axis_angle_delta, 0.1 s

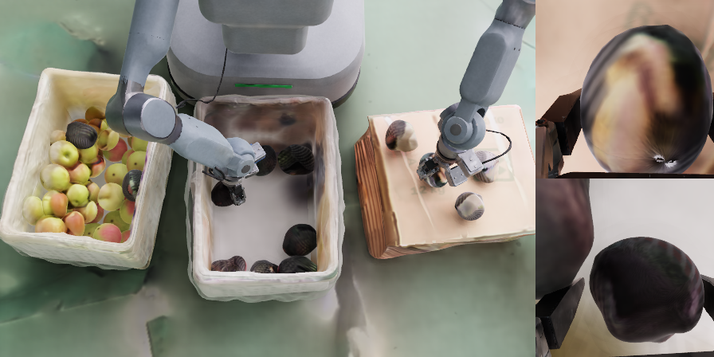R 292 -98 40, -2 -11 -99, 82 57 -8, 86. L 288 458 221, -2 1 -100, 48 -88 -2, 75. Camera 933 -4 1924, -34 1 -94, -2 100 2

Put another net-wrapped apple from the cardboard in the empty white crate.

right gripper: 8.6
left position: 0.0 0.0 0.0; gripper: 3.4
